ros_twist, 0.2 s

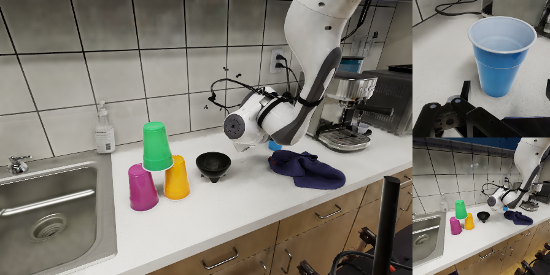R 640 -190 89, 43 -80 -42, -88 -47 1, 87. Camera 46 371 451, 82 -38 -43, -42 -91 -1

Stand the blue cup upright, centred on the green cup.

twist: {linear: {x: 0.006, y: -0.022, z: -0.016}, angular: {x: 0.00, y: 0.00, z: 0.00}}
gripper: {position: 0.087}
